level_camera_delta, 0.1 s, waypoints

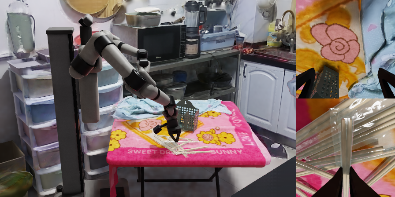R 153 846 1654, 22 98 2, -9 0 100, 9. L -26 682 1942, -1 100 1, -16 -1 99, 89. Camera 871, 0 34 94, 100 0 0

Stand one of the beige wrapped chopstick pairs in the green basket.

R500455526512517511491 L500500500500500500499
